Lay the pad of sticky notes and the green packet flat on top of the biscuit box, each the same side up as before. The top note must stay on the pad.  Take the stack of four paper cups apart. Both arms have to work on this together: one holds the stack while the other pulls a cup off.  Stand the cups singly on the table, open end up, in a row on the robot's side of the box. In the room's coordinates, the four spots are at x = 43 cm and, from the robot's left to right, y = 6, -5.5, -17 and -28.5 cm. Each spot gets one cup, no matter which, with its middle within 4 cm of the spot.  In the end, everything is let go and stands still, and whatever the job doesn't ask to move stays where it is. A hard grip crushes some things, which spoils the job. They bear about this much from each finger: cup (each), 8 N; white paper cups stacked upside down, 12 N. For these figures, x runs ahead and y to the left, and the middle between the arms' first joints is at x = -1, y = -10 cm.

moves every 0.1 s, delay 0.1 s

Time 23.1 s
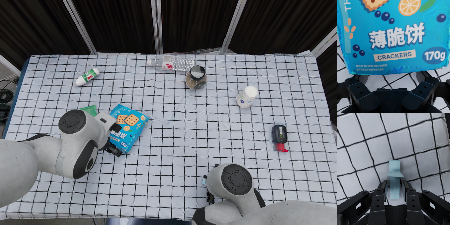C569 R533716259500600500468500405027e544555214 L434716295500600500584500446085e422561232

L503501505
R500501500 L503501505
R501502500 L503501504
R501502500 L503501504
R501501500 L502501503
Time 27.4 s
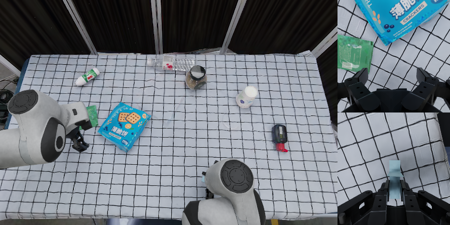C569 R531705261500600501467501406018e542550198 L412700303503600501540499408085e417556222

R486474512 L484501509500511499500
R482480515499501500490 L486502509500511500500
R478488518499502499490 L486502507499512500500
R474492522499503500490 L484502508499512500500
R485494515 L488501506500507499500
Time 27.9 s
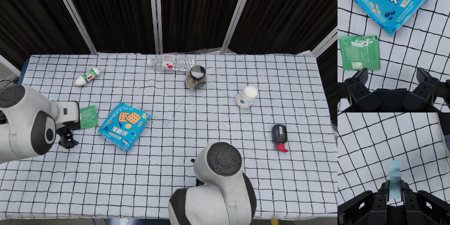C569 R521695269500600500464500407018e540550191 L404701307504600500518499402085e413557225

R486497514 L489502505500507499500
R480500517500501499490 L489503505500510500500
R472500525500502499490 L484503508500511500500
R484500516 L489503506499507500500
R487500515500501499490 L490503506499507499500
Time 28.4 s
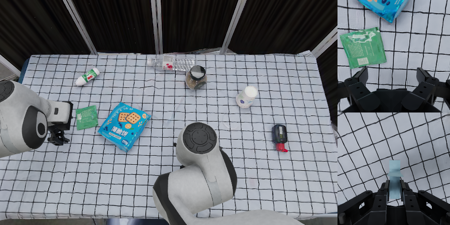C569 R509694279499600500462500408018e539551201 L397702310505600500501500400085e410559227

R481499518500502499490 L488503507500511499500
R471500525 L483504508500512499500
R483501516499501500490 L488504505499507500500
R486500515500502499490 L492503506499507500500
R482499517 L489503507500511500500
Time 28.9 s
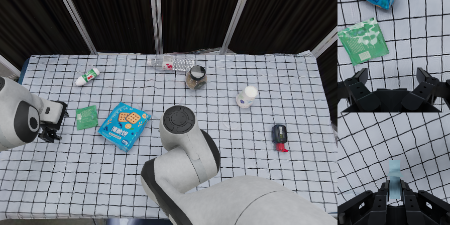C569 R499694288499600500459499409018e538554211 L391703313506600499484500401085e406562230

R472499525500502499490 L483505508500512499500
R483501517 L487505505500507500500
R487500516 L497502503
R482499518500502499490 L502499500
R473499525 L500499499
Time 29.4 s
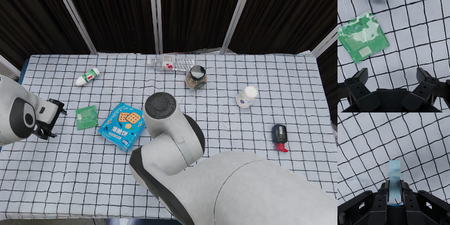C569 R488694298499600500456500410018e537558220 L387705315506600499472501404085e403564232

R484501517
R487500516500501499490
R482498519500502499490
R473499525500502499490
R484501517
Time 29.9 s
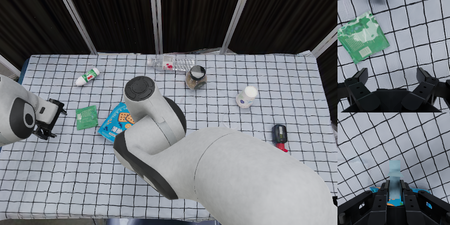C569 R478693307499600500454499411018e534563228 L387704315506600499472500404085e403563232

R487501516500501498490
R482498520501502498490
R473498526500502499490e490519521
R484501517e495514515
R488501517500501499490
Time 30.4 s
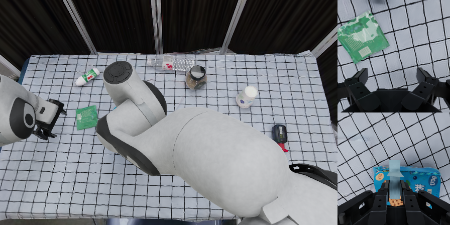C569 R465694318499600499451499413018e528571237 L386705315506600499472500404085e404563232

R482499519501502499490
R475499522
R483501517
R493507512500501498490
R496511508
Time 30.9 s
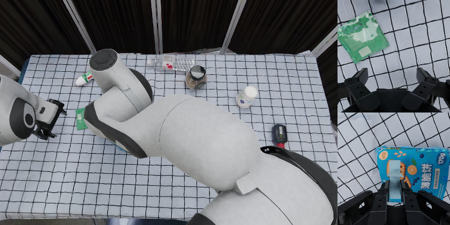C569 R455695326499600499449499414018e524579244 L386705315506600499472500404085e404563232

R495513507
R496509507
R498505506
R499504504501501499490
R499506503
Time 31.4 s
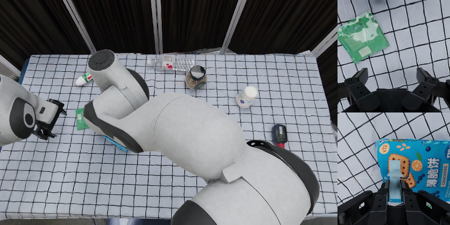C569 R453700329499600499448499414018e522584247 L386705315506600499472500404085e404563232

R499505504
R498505505
R499504504
R500502503
R501499502
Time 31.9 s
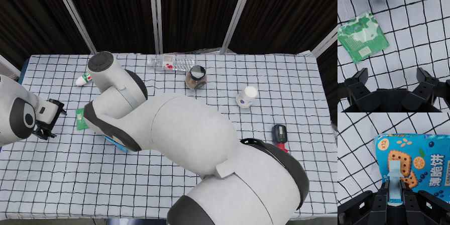C569 R451703330499600499448499415018e520587249 L386705315506600499472500404085e404563232

R502498502
R502499500
R502500500
hold
hold
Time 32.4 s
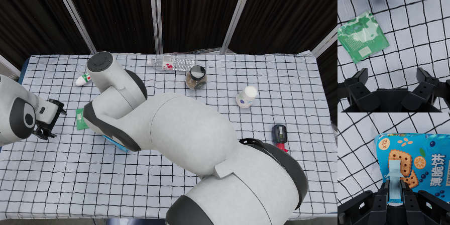C569 R451703330500600500448500415018e520587249 L386705315506600499472500404085e404563232

hold
hold
hold
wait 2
R500500500500500500520
R500500500500500500520
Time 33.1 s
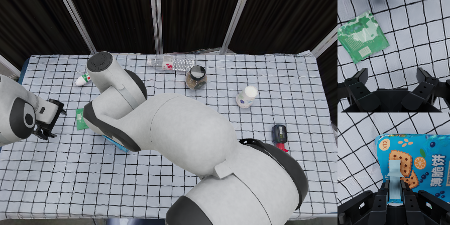C569 R452703330500600500448500415018e520587248 L386705315506600499472500404085e404563232

R491485504500499501540
R482470507500498501540
R471476510500494502540
R467494510500491502540
R473510510500492503534
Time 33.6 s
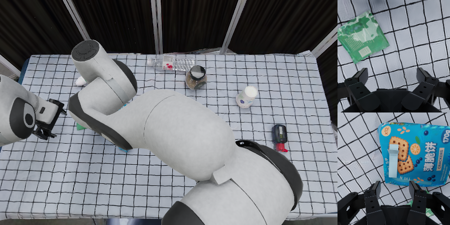C569 R443694333498600501454500411055e518588248 L386705315506600499472500404085e404563232

R475508512500492502525
R475500511501492503517
R474502510501492502508
R484505506500495501500
R492508505
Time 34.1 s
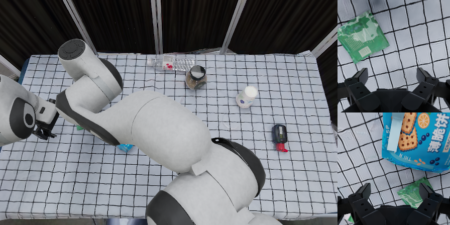C569 R430697338494600502467500406085e511599251 L386705315506600499472500404085e404563232

R495509504500498501500
R494512502
R494510502
R495507503500499501500
R496505503
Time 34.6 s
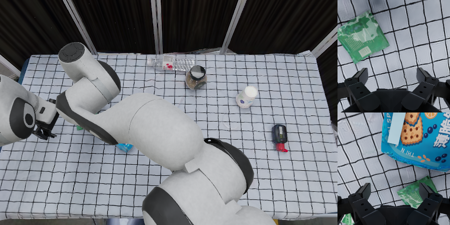C569 R427702339494600502469500405085e509605253 L386705315506600499472500404085e404563232

R497507502
R496507502500499501500
R496506502
R498503502
hold
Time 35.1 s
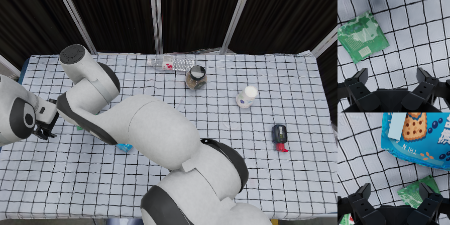C569 R426705340493600502470500405085e508608253 L386705315506600499472500404085e404563232

hold
hold
hold
R500516500500499500500 L500515501
R500530500 L499530501
R499525501 L499526502
